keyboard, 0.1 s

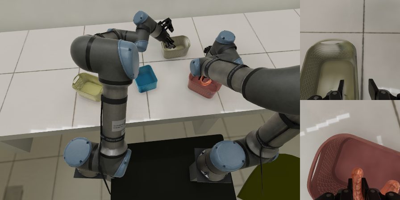R 296 851 632, -12 99 2, 97 12 -23, 17. L 138 801 865, 64 74 19, 20 7 -98, 40. Camera 940, -1 87 49, 100 1 0

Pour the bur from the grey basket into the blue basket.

R> f8 x17
